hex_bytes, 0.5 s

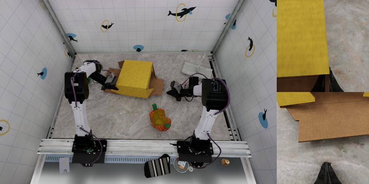R 181 930 527, -83 48 29, 34 2 94, 0. L -174 870 531, 76 61 -23, -27 -3 -96, 3. Camera 946, -3 87 50, 100 3 0

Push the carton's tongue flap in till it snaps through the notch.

800800800800800800FFF8047FB8007FF7FC7F6FFF
